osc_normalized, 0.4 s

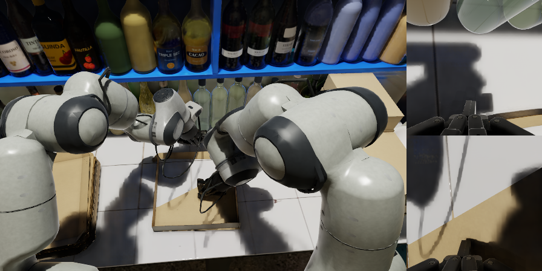R 383 -19 16, 1 57 -82, -1 -82 -57, 0. L 602 -12 40, 15 -31 -94, 0 -95 32, 0. Camera -110 -21 962, 64 -1 -77, -2 -100 0

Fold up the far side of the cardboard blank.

[0.000, 0.000, 0.000, 0.000, 0.000, 0.000, 1.00, -0.050, -0.002, -0.030, 0.000, 0.000, 0.000, 1.00]
